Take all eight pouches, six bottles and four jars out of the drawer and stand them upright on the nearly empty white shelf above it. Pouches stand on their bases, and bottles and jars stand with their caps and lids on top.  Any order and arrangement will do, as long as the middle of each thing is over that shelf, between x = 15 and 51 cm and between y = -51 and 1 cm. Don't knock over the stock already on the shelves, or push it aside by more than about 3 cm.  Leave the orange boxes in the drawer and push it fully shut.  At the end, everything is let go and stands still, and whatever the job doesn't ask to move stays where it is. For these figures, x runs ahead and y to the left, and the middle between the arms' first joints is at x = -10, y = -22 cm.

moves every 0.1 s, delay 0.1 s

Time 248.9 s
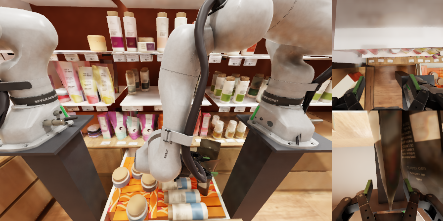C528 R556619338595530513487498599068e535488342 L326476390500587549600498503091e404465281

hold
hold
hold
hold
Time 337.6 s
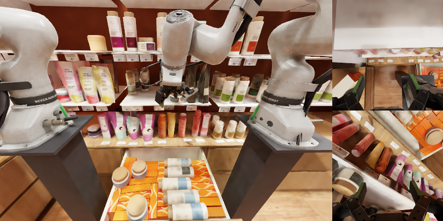C528 R504561383495592538431524432091e581414360 L326476390500587549600498503091e404465281

R491539475487478490500
R487542476488479491500
R485535481491483493500
R483536482492485494500
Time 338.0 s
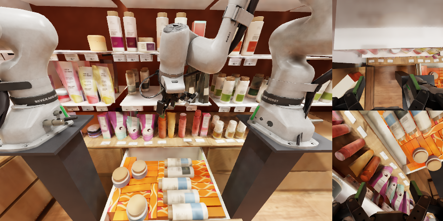C528 R502572375496596527449521417091e573418361 L326476390500587549600498503091e404465281

R482537482492485494500
R481540480492485494500
R485530486493489496500
R484532486494491496500
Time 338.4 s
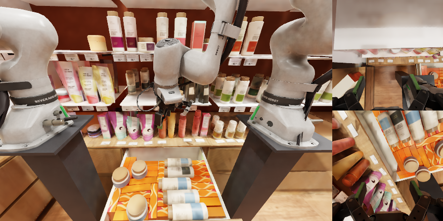C528 R498583370498598520462518409091e563426363 L326476390500587549600498503091e404465281

R484534486494491496500
R482537483494490496500
R484531486494492497500
R483534487494492497500
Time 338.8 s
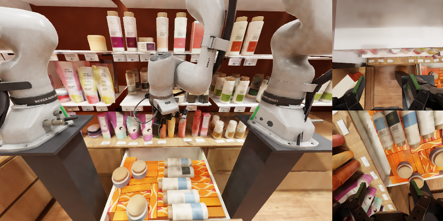C528 R495593365500599516471516406091e555434364 L326476390500587549600498503091e404465281

R483536487494492497500
R481540485494491497500
R484531488495493498500
R485534489495493498500
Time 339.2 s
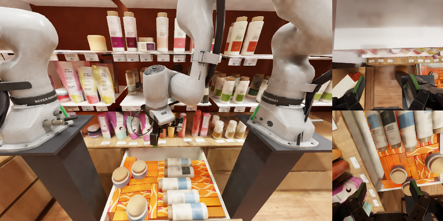C528 R491604361502599513478513403091e548443366 L326476390500587549600498503091e404465281

R485536490495492497500
R485539490494491497500
R485544491494491497500
R487548493494491497500
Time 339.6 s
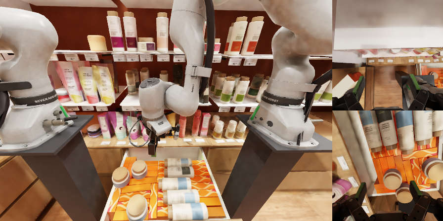C528 R489615358504600509486510401091e542454367 L326476390500587549600498503091e404465281

R488546494494492497500
R489547496494491497500
R490544497495492498500
R490540499495492498500
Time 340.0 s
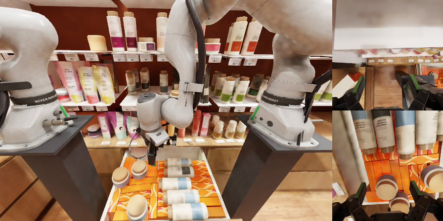C528 R488629356506600505493505400091e538466370 L326476390500587549600498503091e404465281

R491528500497494499500
R491522500497494499500
R492517501497494499500
R493514502497494499500
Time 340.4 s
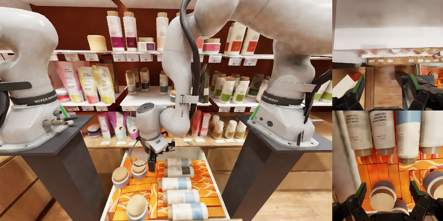C528 R487639355507600503497503400091e536476372 L326476390500587549600498503091e404465281

R494513503498495499500
R495511503498496499500
R496509503499496499500e502514518
R496507502499496499500e503513519
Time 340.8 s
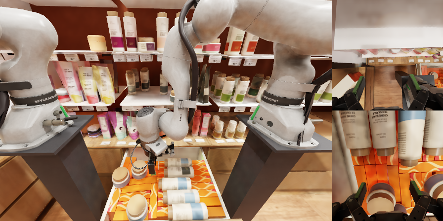C528 R487644355507600502501502400091e536481374 L326476390500587549600498503091e404465281

R496507503499497498500
R495507504
R495505503
R495502502
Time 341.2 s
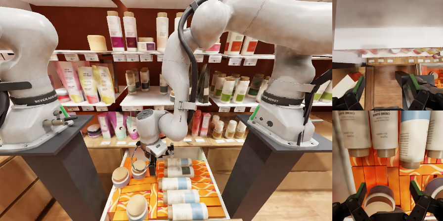C528 R487646355508600501502501400091e536484377 L326476390500587549600498503091e404465281

R496498501e502502508
R496496502
R496495503
R497495504
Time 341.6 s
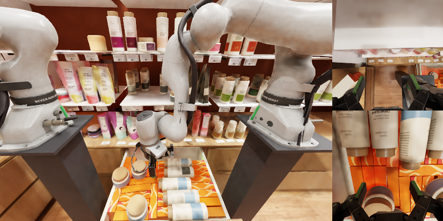C528 R486647355509600501503501400091e536486378 L326476390500587549600498503091e404465281

R497496503
R499497502
hold
hold
